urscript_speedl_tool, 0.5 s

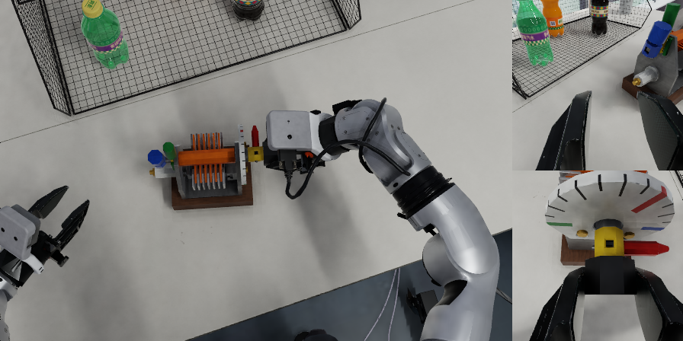R 23 806 293, -71 70 4, -6 -11 99, 32. L -250 792 220, 53 20 82, 84 0 -54, 33. Camera 917, 0 95 31, 100 0 0

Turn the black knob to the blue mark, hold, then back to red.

speedl(in_tool([0.002, 0.000, 0.000, 0.04, 0.00, 0.03]), a=5) # right
rq_move(255) # right
speedl(in_tool([0.000, 0.000, 0.000, 0.00, 0.00, 0.00]), a=5) # left
rq_move(153) # left
